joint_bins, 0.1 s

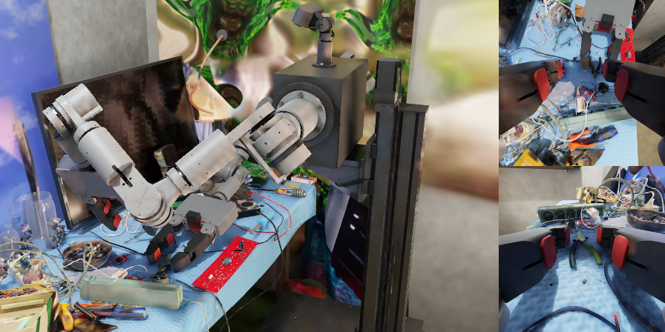R joints -43 100 145 41 -124 -31 12, 373 288 24, 15 95 -27, 99 -15 0, 74. L joints -136 -54 105 -89 -83 112 54, 431 339 151, -3 -57 -82, -100 1 2, 106. Camera -420 1593 866, 35 -87 -34, -93 -37 0

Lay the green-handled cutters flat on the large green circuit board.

128 129 126 124 125 125 133 188 128 128 128 128 128 128 128 255
